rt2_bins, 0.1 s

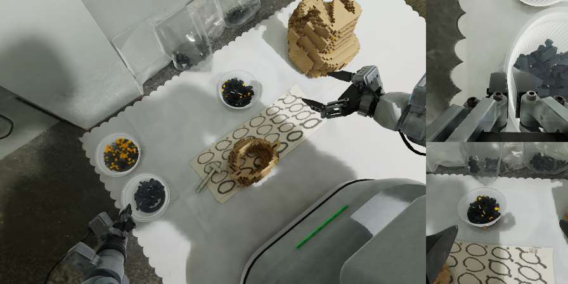R 309 -208 248, 81 12 -57, 14 -99 0, 101. L 373 394 52, 54 -26 -80, -1 -95 30, 5. Camera 244 164 790, 18 -13 -97, -60 -80 0

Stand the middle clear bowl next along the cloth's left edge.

0 128 128 128 128 128 128 0 128 128 125 128 128 128 255
